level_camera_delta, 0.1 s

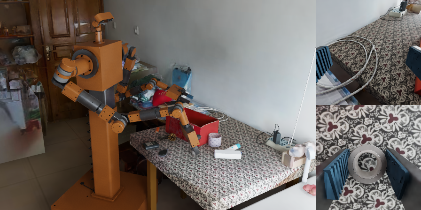R 209 842 1575, 35 93 8, 22 0 -97, 38. L 224 732 2122, 87 37 -31, -34 2 -94, 88. Camera 873, 0 34 94, 100 0 0

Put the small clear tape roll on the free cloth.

R499506500500499501494
